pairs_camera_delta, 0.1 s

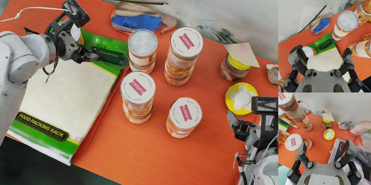R 281 49 849, 2 -62 78, 100 4 0, 120. L -137 -146 955, 59 -28 76, 64 73 -23, 119. Camera 1051, 0 -30 -95

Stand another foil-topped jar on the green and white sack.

L: position x=+69 y=+4 z=-7 rotation rx=+0.4 ry=+2.7 rz=+8.7 grip=+2
